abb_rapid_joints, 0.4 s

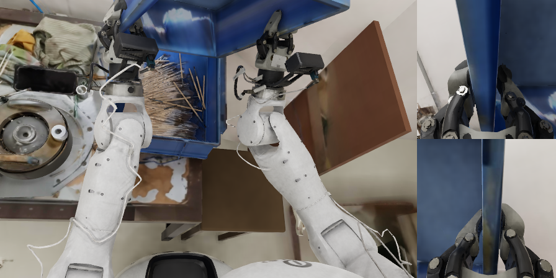R joints -49 -86 51 -75 -57 22 -37, 610 -58 425, 77 3 64, 24 -94 -24, 13. L joints 68 -82 -80 -90 101 19 14, 597 255 390, 85 5 52, 23 -93 -29, 19. Camera 132 208 850, 39 -22 -89, -1 -97 24
T_ROB_R: MoveAbsJ [-49.1,-85.6,50.7,-74.9,-56.7,22.4,-36.9], vmax, fine, tool0;
T_ROB_R: g_MoveTo 13.3;
T_ROB_L: MoveAbsJ [68.1,-81.9,-80.4,-90.0,100.7,19.4,13.7], vmax, fine, tool0;
T_ROB_L: g_MoveTo 18.7;

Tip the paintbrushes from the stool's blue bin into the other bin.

T_ROB_R: MoveAbsJ [-52.7,-73.9,53.2,-90.5,-57.0,27.2,-23.3], vmax, fine, tool0;
T_ROB_R: g_MoveTo 0.0;
T_ROB_L: MoveAbsJ [68.2,-87.6,-74.7,-92.5,103.6,20.6,4.4], vmax, fine, tool0;
T_ROB_L: g_MoveTo 0.0;
